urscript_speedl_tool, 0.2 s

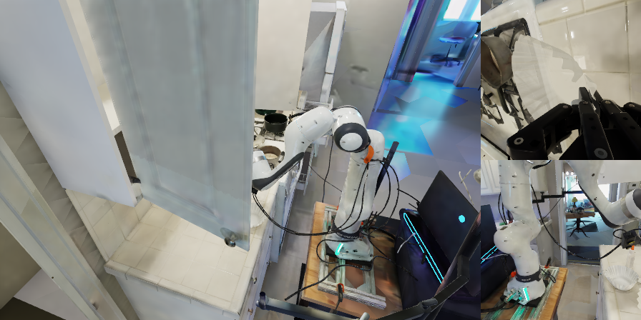R 45 919 1021, 21 77 60, -41 63 -66, 6. Camera 1041, 0 61 80, 100 0 0

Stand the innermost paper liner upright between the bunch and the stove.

speedl(in_tool([-0.014, 0.032, 0.139, -0.14, 0.03, 0.01]), a=5)
rq_move(235)
